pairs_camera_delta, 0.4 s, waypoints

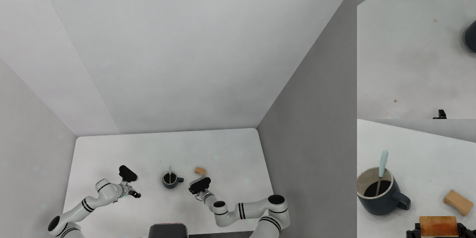R 98 357 1190, -20 -3 98, 92 -33 18, 59. L -231 378 1154, 11 36 93, 81 51 -29, 54. Camera 1303, 0 -49 -87

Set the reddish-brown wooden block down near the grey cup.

R: position x=-118 y=+65 z=+1 rotation rx=+0.0 ry=-11.8 rz=-20.9 grip=-12 | L: position x=+0 y=+0 z=+0 rotation rx=+0.0 ry=+0.0 rz=+0.0 grip=+1
